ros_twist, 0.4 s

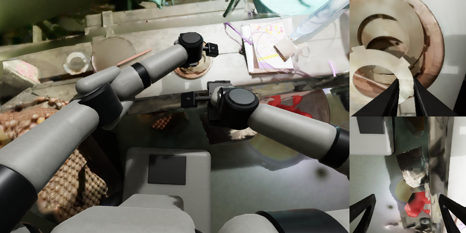R 297 -184 137, -1 1 -100, 100 -1 -1, 89. L 502 -92 38, 0 1 -100, -100 -8 0, 20. Camera 145 -76 744, 20 3 -98, 1 -100 -3

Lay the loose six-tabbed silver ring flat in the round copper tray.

right_twist: {linear: {x: 0.000, y: 0.000, z: 0.000}, angular: {x: 0.00, y: 0.00, z: 0.00}}
right_gripper: {position: 0.089}
left_twist: {linear: {x: -0.001, y: -0.021, z: -0.015}, angular: {x: 0.00, y: 0.00, z: -0.02}}
left_gripper: {position: 0.000}
